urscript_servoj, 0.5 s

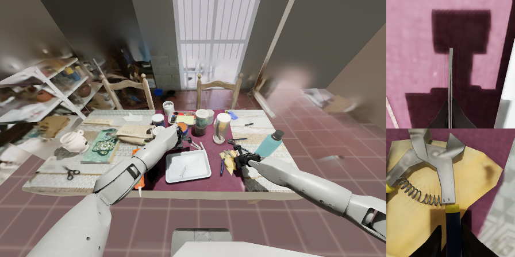R joints -28 -53 64 93 -71 -36 -21, 550 -242 37, 45 17 -88, 37 -93 1, 19. L joints 43 25 -58 -56 -29 32 70, 666 181 25, 1 1 -100, -99 -14 -1, 3. Torso joints -205. Base. Camera 159 61 827, 66 1 -75, 0 -100 -1
servoj([-0.4885, -0.9258, 1.1094, 1.6318, -1.2479, -0.6269, -0.3620]) # right
rq_move(200) # right
servoj([0.7552, 0.4309, -1.0197, -0.9825, -0.5120, 0.5621, 1.2194]) # left
rq_move(245) # left
set_torso([-0.205])
set_base([0.000, 0.000, 0.0000])

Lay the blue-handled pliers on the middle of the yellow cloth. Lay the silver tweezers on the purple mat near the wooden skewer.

servoj([-0.5056, -0.9202, 1.1380, 1.6200, -1.2498, -0.6084, -0.3581]) # right
rq_move(255) # right
servoj([0.7545, 0.4237, -1.0197, -0.9670, -0.5120, 0.5559, 1.2112]) # left
rq_move(255) # left
set_base([0.000, 0.000, -0.0004])
